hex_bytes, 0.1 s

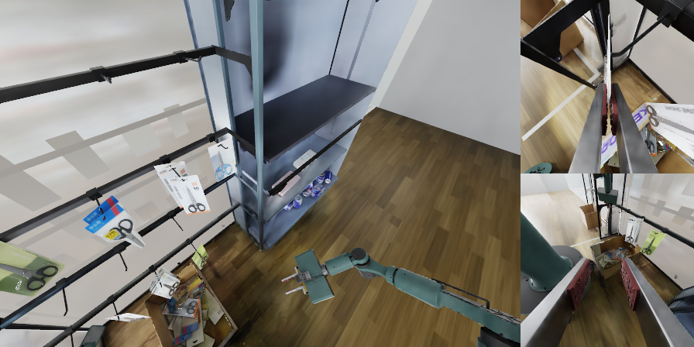R 97 763 140, -85 48 -23, -26 0 96, 30. L -655 938 -60, -55 83 -11, -3 11 99, 2. Base. Camera 1383, 0 73 68, 100 0 0

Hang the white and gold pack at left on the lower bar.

800800800800800800A6C7F781781A800800800FFF800800800
